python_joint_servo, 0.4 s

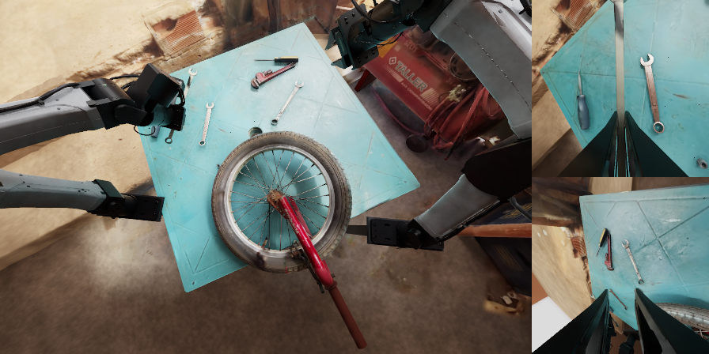R joints 32 113 116 -62 -6 86, 405 -151 232, 38 36 -85, -67 -52 -53, 35. L joints -39 84 55 -41 -23 -24, 286 286 101, 49 12 -86, -14 -97 -21, 11. Camera -11 -45 632, 23 7 -97, 10 -99 -5
right.servo_j([0.567, 1.978, 2.031, -1.078, -0.099, 1.493])
right.gripper.move(0.035)
left.servo_j([-0.675, 1.474, 0.957, -0.712, -0.405, -0.413])
left.gripper.move(0.011)

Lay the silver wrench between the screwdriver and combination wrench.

right.servo_j([0.547, 1.977, 2.030, -1.097, -0.078, 1.519])
right.gripper.move(0.034)
left.servo_j([-0.464, 1.358, 0.735, -0.546, -0.217, -0.365])
left.gripper.move(0.000)
